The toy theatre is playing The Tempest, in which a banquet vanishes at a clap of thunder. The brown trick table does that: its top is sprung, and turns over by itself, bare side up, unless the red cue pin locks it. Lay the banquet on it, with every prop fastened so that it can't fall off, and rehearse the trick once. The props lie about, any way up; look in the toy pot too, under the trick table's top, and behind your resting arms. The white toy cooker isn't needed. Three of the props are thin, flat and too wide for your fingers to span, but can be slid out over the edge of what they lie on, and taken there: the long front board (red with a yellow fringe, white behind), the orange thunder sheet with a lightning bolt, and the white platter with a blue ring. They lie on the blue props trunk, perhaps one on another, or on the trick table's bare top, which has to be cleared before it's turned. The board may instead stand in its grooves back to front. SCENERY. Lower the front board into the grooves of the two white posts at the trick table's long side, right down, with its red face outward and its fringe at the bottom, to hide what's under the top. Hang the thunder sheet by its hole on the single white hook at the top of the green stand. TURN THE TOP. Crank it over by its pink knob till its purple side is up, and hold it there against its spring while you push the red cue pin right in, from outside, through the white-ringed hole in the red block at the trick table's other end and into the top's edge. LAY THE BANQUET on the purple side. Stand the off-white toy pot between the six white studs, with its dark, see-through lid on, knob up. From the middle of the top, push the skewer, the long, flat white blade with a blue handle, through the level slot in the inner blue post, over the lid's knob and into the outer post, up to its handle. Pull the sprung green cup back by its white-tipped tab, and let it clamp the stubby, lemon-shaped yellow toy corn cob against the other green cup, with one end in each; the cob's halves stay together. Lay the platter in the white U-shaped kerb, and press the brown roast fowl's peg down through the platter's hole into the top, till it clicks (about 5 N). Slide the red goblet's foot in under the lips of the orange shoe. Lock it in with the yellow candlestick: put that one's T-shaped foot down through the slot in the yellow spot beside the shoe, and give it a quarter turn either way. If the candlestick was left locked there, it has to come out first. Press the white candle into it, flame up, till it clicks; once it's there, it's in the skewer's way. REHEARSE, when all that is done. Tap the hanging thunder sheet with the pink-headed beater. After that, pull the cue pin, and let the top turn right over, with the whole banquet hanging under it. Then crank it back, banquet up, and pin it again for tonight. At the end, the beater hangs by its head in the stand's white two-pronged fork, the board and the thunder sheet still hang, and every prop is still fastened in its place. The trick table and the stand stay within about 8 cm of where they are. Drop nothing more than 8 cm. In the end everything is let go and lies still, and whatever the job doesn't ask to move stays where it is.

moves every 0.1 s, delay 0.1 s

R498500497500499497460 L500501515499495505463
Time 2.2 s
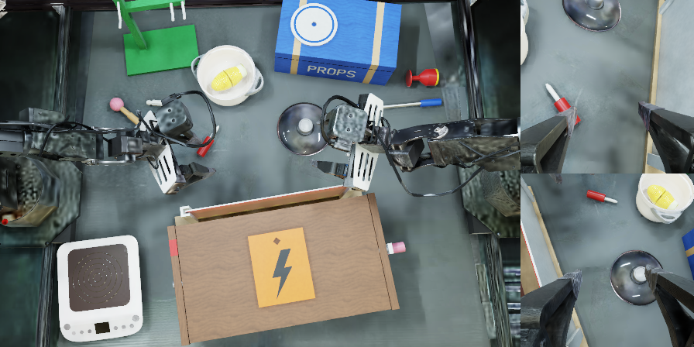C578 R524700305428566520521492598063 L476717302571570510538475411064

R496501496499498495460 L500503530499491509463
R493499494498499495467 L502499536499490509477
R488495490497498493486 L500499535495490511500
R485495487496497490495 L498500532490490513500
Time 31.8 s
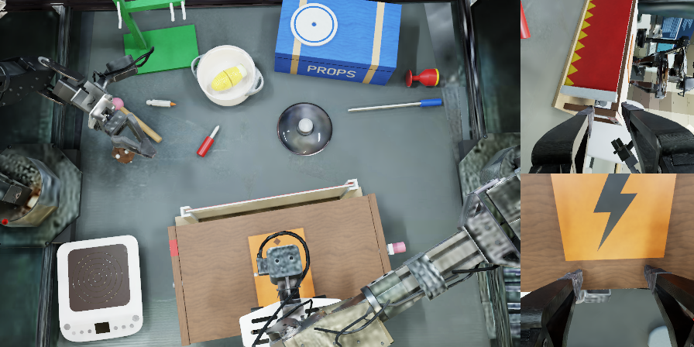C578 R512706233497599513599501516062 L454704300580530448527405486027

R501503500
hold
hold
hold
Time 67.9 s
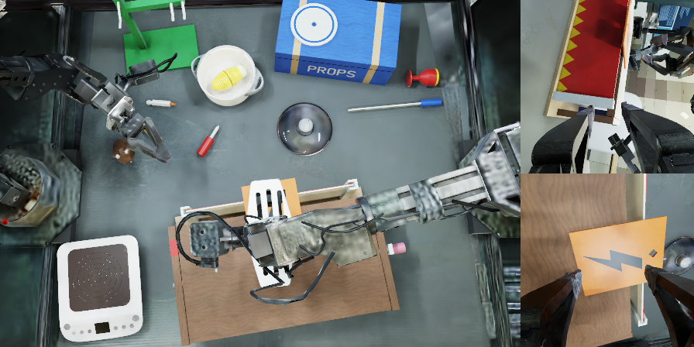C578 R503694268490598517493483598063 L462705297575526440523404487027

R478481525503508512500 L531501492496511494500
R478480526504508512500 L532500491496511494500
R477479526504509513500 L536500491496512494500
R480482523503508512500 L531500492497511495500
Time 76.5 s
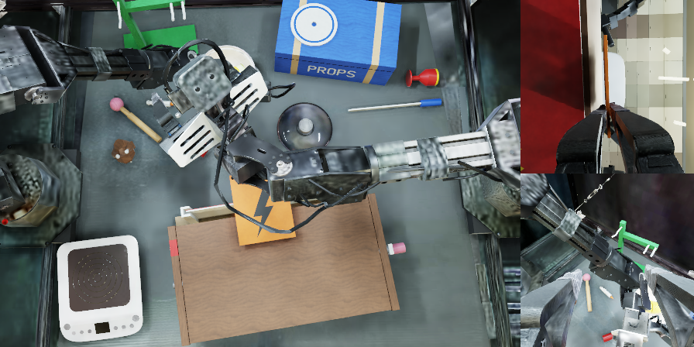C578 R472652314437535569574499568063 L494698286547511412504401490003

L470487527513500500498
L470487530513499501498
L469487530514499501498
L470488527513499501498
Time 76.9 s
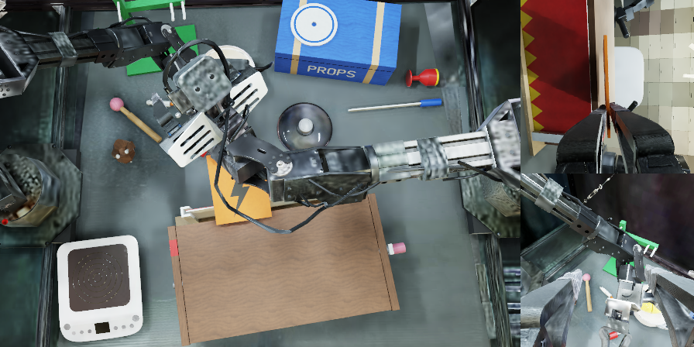C578 R472652314437535569574499568063 L482696296546528416506404472003

L470489527514500501498
L470489528514500501498
L473490525513500501498
L473489527514499501498
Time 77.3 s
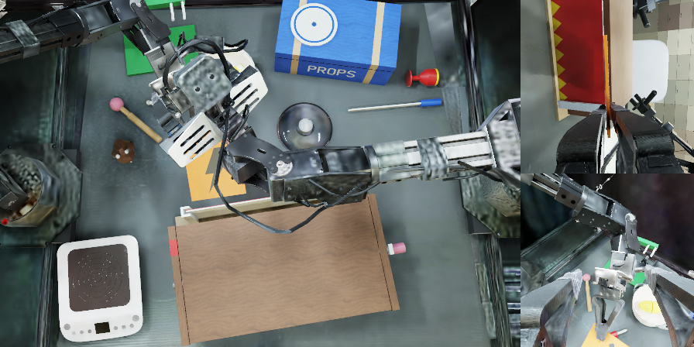C578 R472652314437535569574499568063 L473694304544542421508410457003

L473489529515499501498
L477490525513500501498
L478490527514500500498
L476490529517500500498
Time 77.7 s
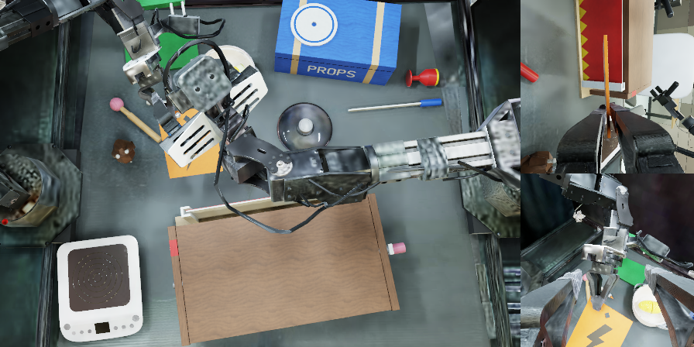C578 R472652314437535569574499568063 L462693313541558430511420441003

L481490525514499500498
L480490527515499500498
L478491529517500500498
L484491524514500500498
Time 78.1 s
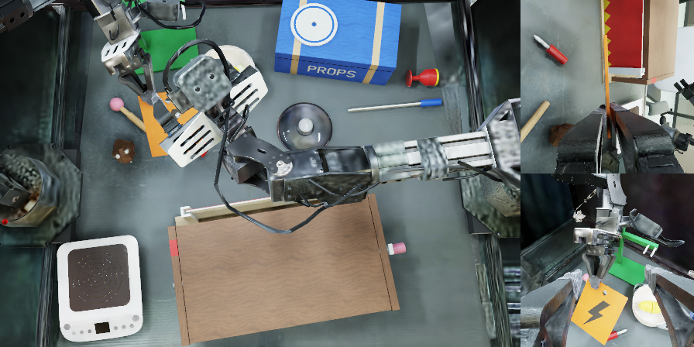C578 R472652314437535569574499568063 L455691320540569439512431429003

R493513504502502502500 L487492523513499500498
R487525508505505504500 L487493523514500500498
R484532510506506503500 L486493524514500500498
R483535511507507502500 L486493525515499500498
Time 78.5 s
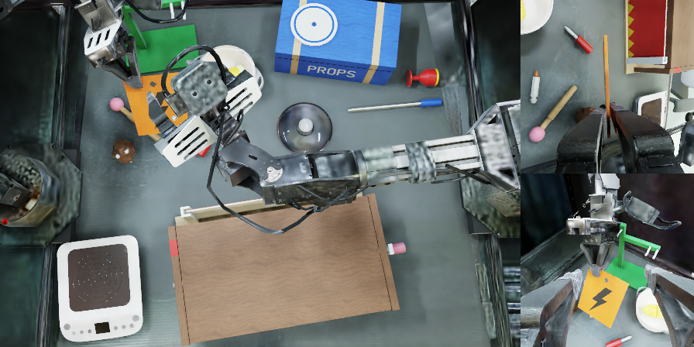C578 R469656316438531572576500565063 L449691328537579451513443418003

R482536512508507503500 L486492526515499500498
R483530512507507504500 L487493525515499500498
R483529512507507504500 L487493524515499500498
R484527512507507504500 L488493524515499500498
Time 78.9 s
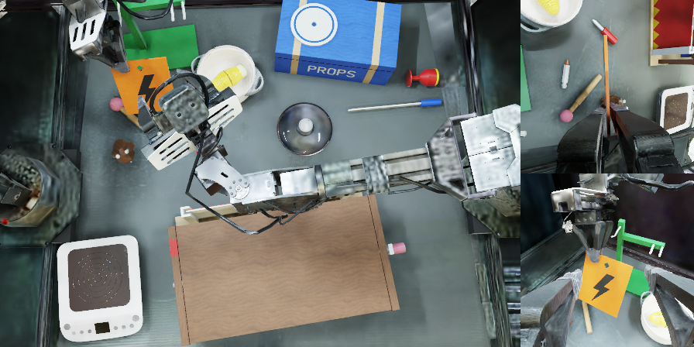C578 R463669319443523579581498559063 L443690335535587465513458410003

R486526512506507503500 L490494522514499500498
R490517508504505503500 L493495517510499500498
R492512507504504503500 L494495514508499500498
R493510506503504503500 L494496513507499500498
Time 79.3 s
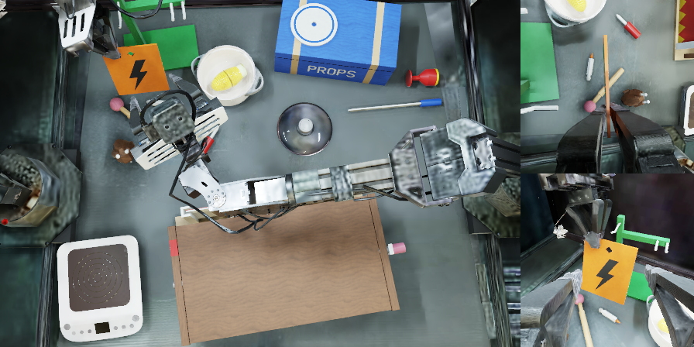C578 R458678322448516584585497553063 L440689341533592477513472405003

R493509505503504503500 L495496512507499500498
R495508506503503503500 L496496511506499499498
R496506504502502503500 L496497509505499499498
R497503505502502502500 L497497508504499499498
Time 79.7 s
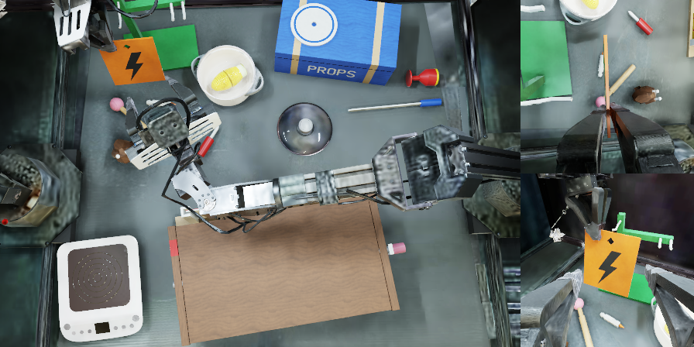C578 R455682323451512586587498550063 L438689344532593484513479403003

R497503504502503502500 L496498507504499500498
R497503504502503502500 L497499506504499500498
R497503503502502502500 L496498506504498500498
R498500502 L498499505
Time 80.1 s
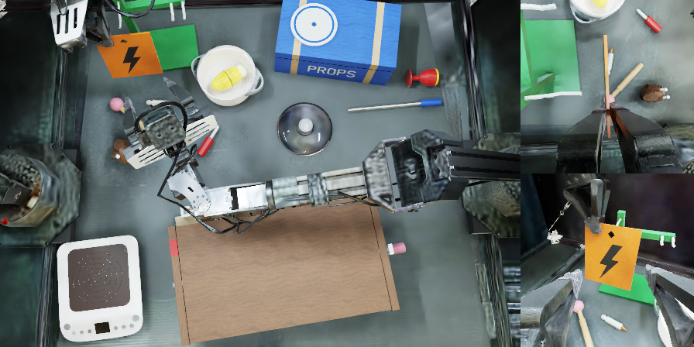C578 R454685324453510587588498548063 L437688346532594489513484402003

R500498502 L499499502
R501497502 L499499502
R501495502
R501495502 L500498501
R501497502
R501497501
R501497501
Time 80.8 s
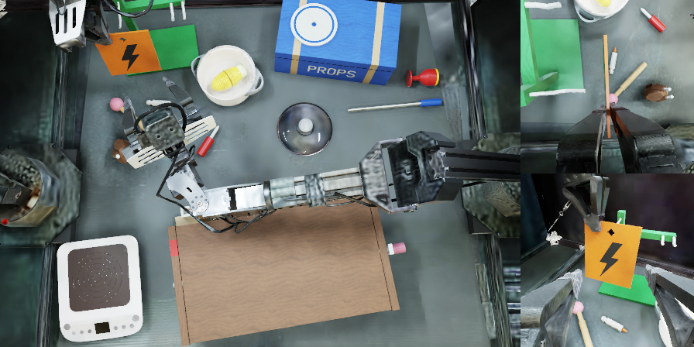C578 R453685325453509588588498547063 L436688347532594491513486402003

R500498500
R500498501
R500498500
R500497500
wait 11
R500498499
R500498499
hold
L499500503
L498501506501500499498
R500498499 L498500509
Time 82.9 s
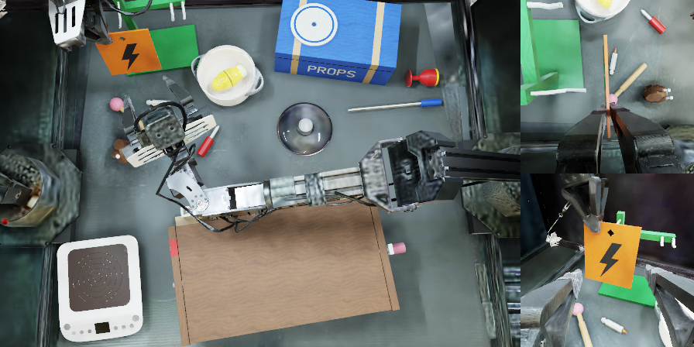C578 R453685325453509588588499547063 L436688347533594491514486402003

L498500510501499498498
L499500510
L501500508
L501500506
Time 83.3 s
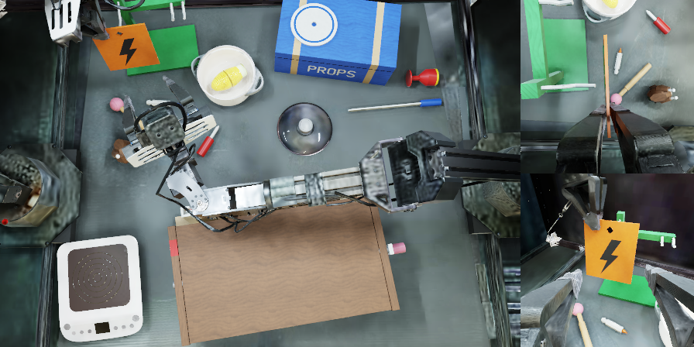C578 R453685325453508588588499547063 L435688349534594492515486402003

L502499504
L502499504
L502499504
L502499503
L501499502
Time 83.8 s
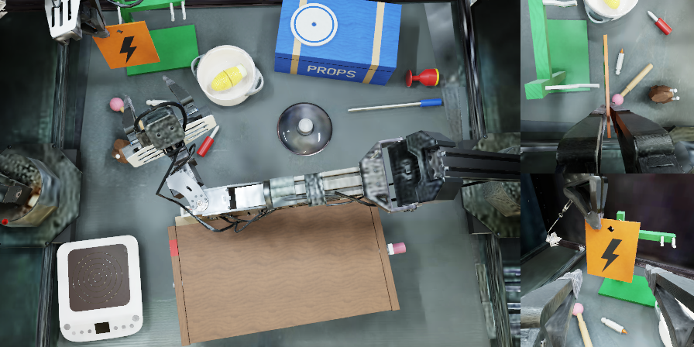C578 R453685325453508588588499547063 L435688350534594492515486402003

hold
hold
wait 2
L500501503502500499498
L499504505
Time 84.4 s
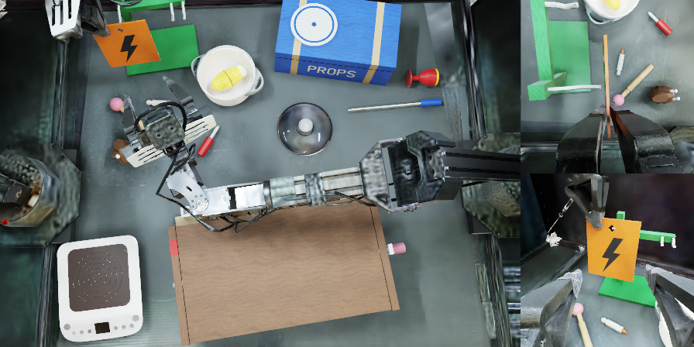C578 R453685325453508588588499547063 L435688351535594493515487402003

L499504507
L498506506
L498505507
L498503507
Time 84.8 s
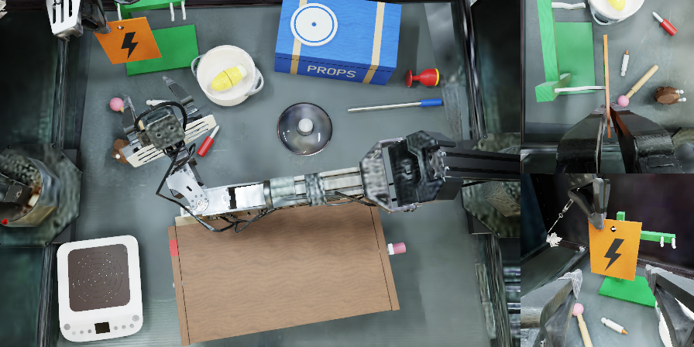C578 R453685325453508588588499547063 L435689353535593493515488402003

L499503507
L499502507
L500501507
L500502507
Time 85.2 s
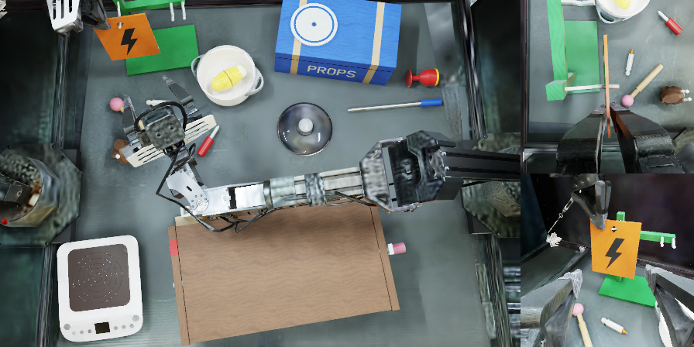C578 R453685325453508588588499547063 L435690356535593493515488402003

L500502506
L499501504
L499500502
hold
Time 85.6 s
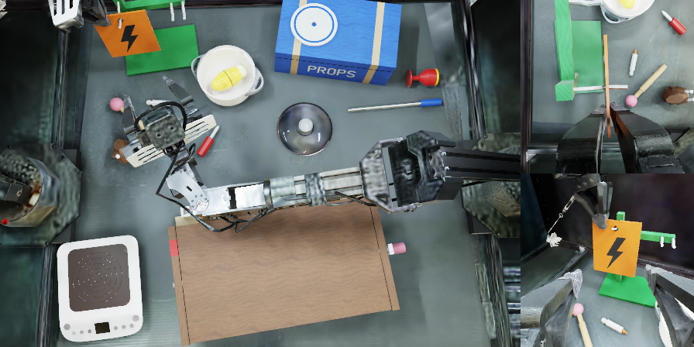C578 R453685325453508588588499547063 L434691357535593493515488402003

hold
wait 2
R511497495501498492472 L500500500504500501498
R523494491502496484472 L500501500507500501498
R529491487503494480484 L500501499509500501498
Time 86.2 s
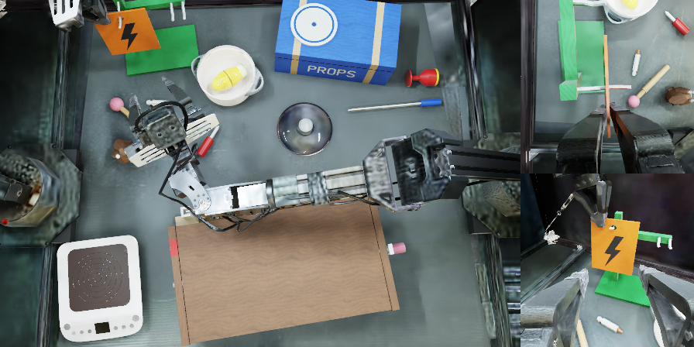C578 R456684325453510588588493548044 L434691358535594496515490402003

R530492483503493479500 L501501497510501502498
R531497482503492479500 L501501495506501502517
R531499483503492479500 L501501495503501501517
R531499484504492479500 L500501495501500500513
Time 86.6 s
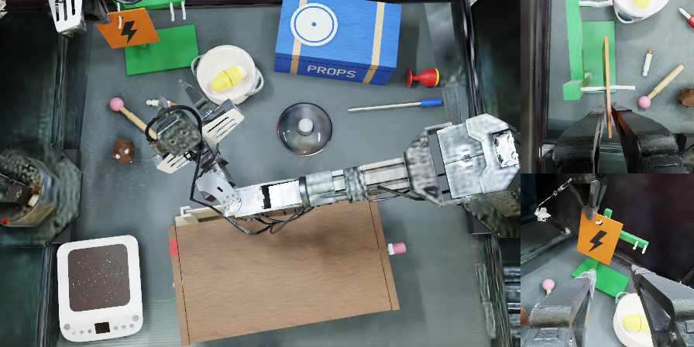C578 R467679321450518585579470553035 L434691359534594505515500401012

R531500484504491479500 L500501495
R530500484504491479500 L497495495
R530501484504491479500 L495488495
R530503484504491479500 L491477496
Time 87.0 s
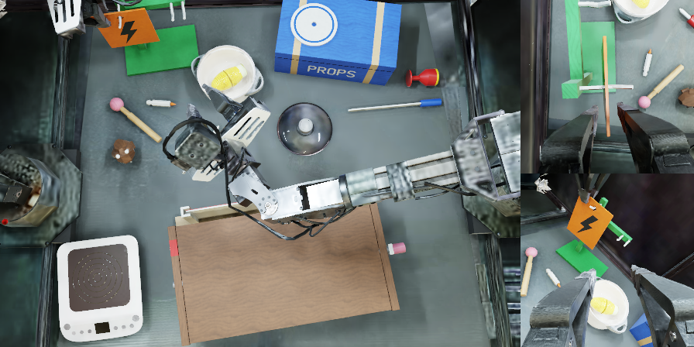C578 R478675317447525581563448558035 L434690358534594505515500401019

R530504485504491479500 L489468498
R526506486504491481500 L500473489500493501520
R523507488504492484500 L513482478500487501520
R519508489503493486500 L522488472501488501510
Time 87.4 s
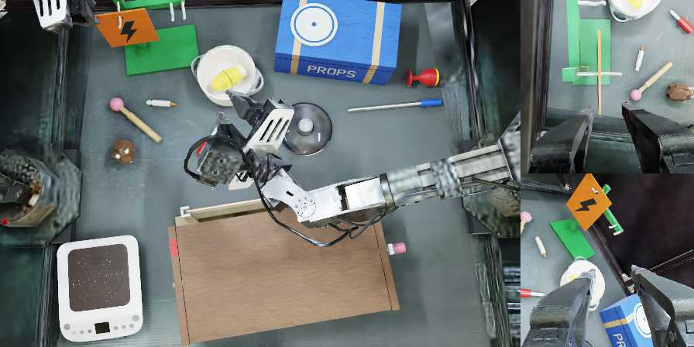C578 R488672313445532577543432559035 L432682355533594506521499402033

R518510489503493486500 L525500469501489501500
R518509488503493486500 L523511469500488502500
R518510489503493485500 L523516468499487502500
R511512491502495490500 L515512479500492502500
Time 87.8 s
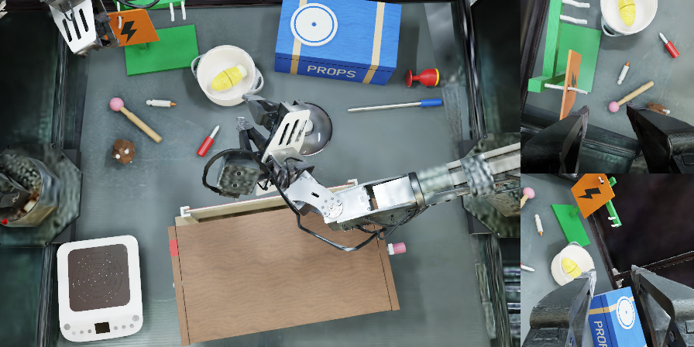C578 R495670310444537574527423558035 L441682345530595511538499408038

R510512491502495490500 L514515480500493502500
R513513491502494488500 L515518479500489502500
R515511489503493487500 L520522473500488502500
R511512491502495490500 L515517479501493502500
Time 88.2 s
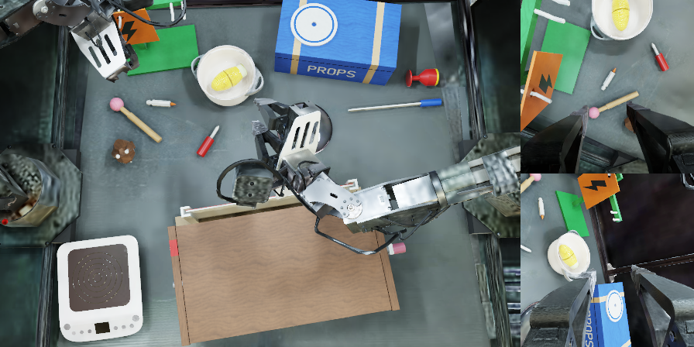C578 R500669308443540572514419556035 L448686337527595514551498414038

R510512491502495490500 L514520480501493502500
R512513491503494488500 L515525479500490503500
R515513490503493486500 L518529475500489503500
R511514491502494489500 L513523480500494503500
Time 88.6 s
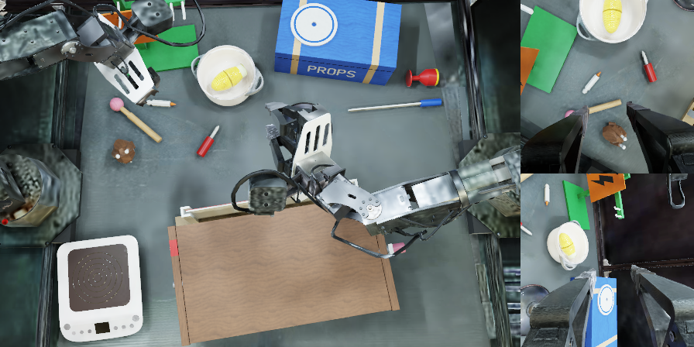C578 R505668306442543569501416554035 L454693330525595517563498422038

R511514491502494489500 L512524482500494503500
R512515491503493488500 L514528481500491503500
R514514489504493487500 L517532477501490503500
R509515490503495490500 L512524482501494502500
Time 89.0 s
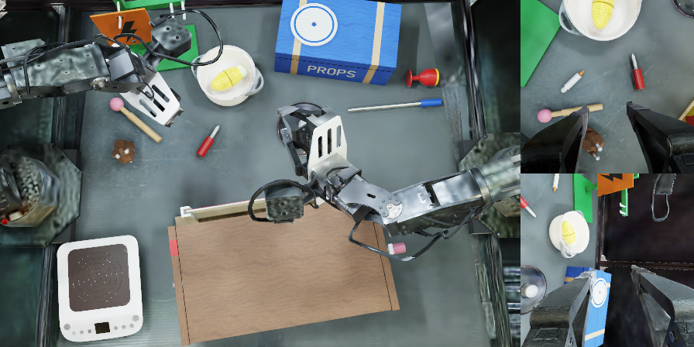C578 R510668304442547567488414550035 L460700323521596519572498431038

R509516491503494489500 L511525483501495502500
R512516491503493487500 L511530483501492503500
R513515489503492487500 L514534479501492503500
R510516491503494490500 L510526484501495503500
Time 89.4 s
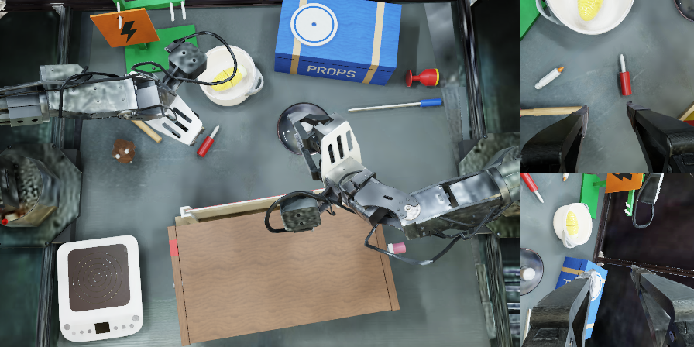C578 R514668302442550564475414544035 L465709316518596521580498440038

R509517490503494489500 L507528487501496502500
R511517490504493487500 L508533488501495502500
R513516489504492486500 L509538485501494502500
R509517491503494489500 L506529488501497502500
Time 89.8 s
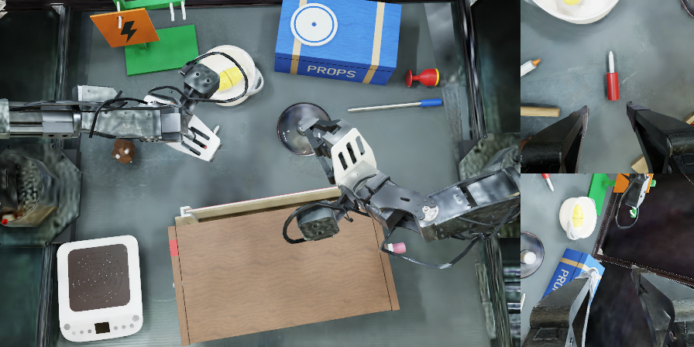C578 R518668300442553562463415538035 L470719311515597522585499447038

R512517490504492488500 L501516494
R516519488505489484500 L498507499
R519519485506486481500 L496505500
R520521484507486481500 L496504500
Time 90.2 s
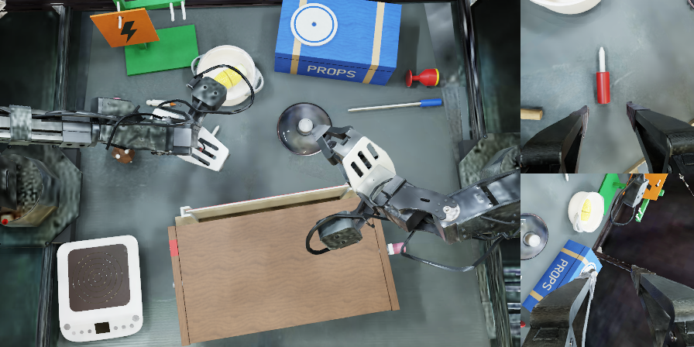C578 R524668297442557558448419527035 L472724309514597522586499449038

R520521484507486481500 L496504500
R520522484507485481500 L496503501
R520523484507485481500 L497502500
R519524484507485481500 L498501500
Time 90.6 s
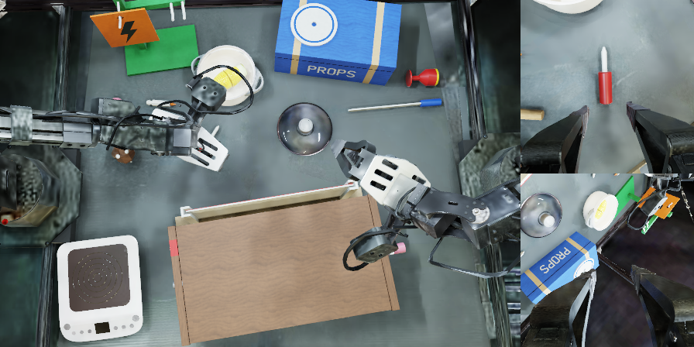C578 R531670293443563553430429509035 L471724309513597522586500449038

R518525484507485481500
R518526484507484481500
R518526484507484482500
R518527485507484482500
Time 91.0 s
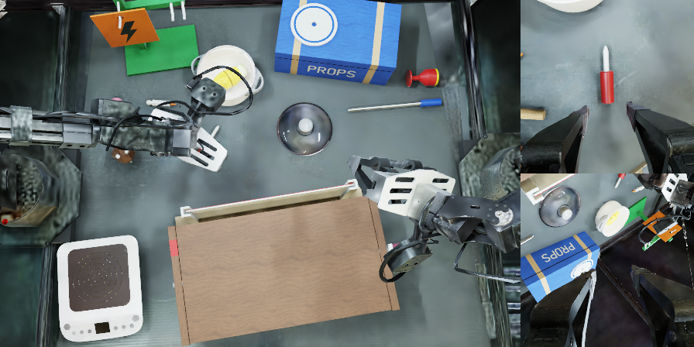C578 R539674288445569547418444486035 L471724309513596523586501448038

R517527485508484482500
R517528485508484482500
R517529485508483482500
R517529485508483482500
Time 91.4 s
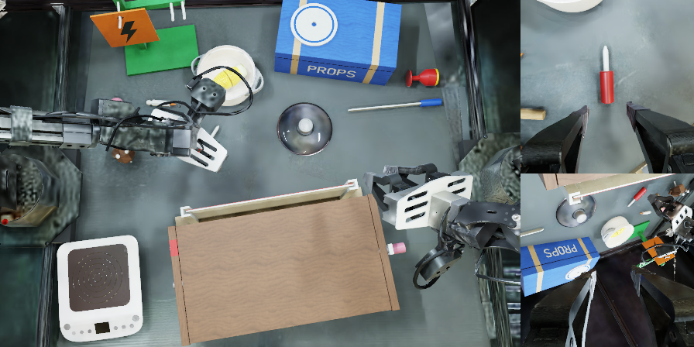C578 R545677285447573542416457467035 L471724309513596523586501448038

R516529485508483482500
R517530485508483482500
R516531485508482482500
R516531486508482483500
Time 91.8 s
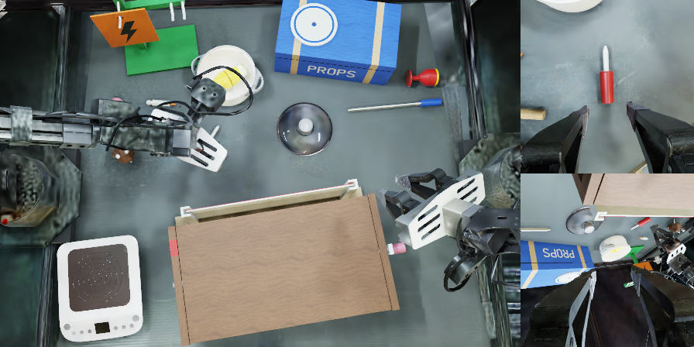C578 R551683280450579537421476444035 L471724309513597523586501448038

R516532485508482483500
R516533485508482483500
R516533485508481483500
R516533486508482484500
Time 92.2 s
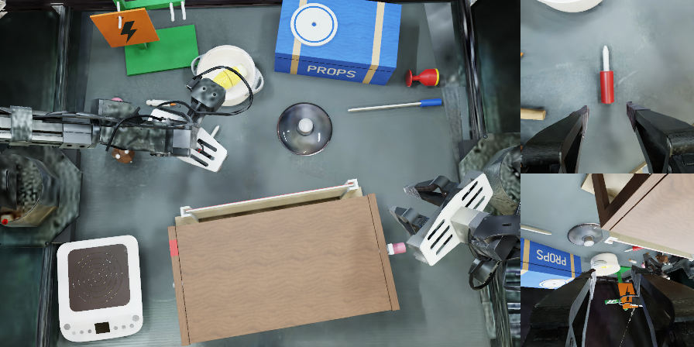C578 R555688276454582533431490428035 L471724309513597523586501448038

R516534487508482484500
R516534487508481484500
R516535487508480484500
R517536487508481484500
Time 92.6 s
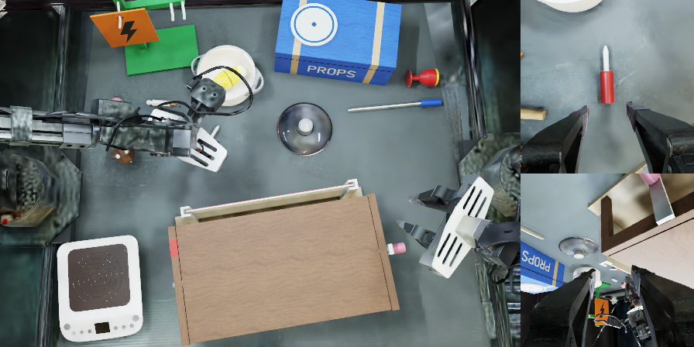C578 R560694272457586528450503414035 L471724309513597523586501448038

R517537487508481484500
R517537488509481484500
R517537489508480484500
R517537489508480484500
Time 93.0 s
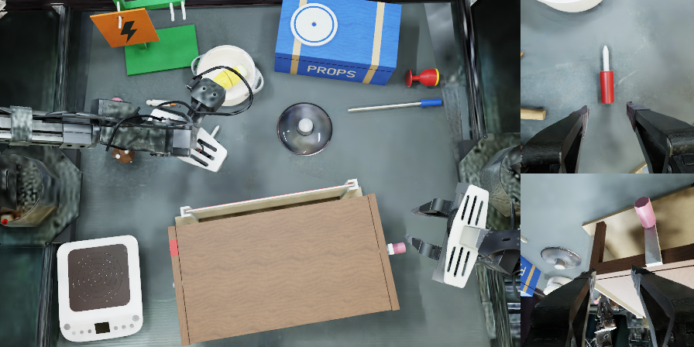C578 R564701268461589524473513405035 L471724309513597523586501448038

R517536490508482485500
R516533491508484487500
R515531494508487488500
R512525498506492490500
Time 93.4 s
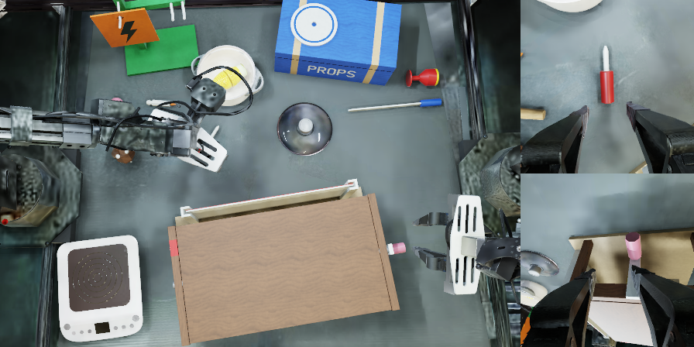C578 R568708263466592520496520402035 L471724309513597523586501448038

R511523499505494491500
R511523500506494491500
R511523500506493491500
R511523500506493491500
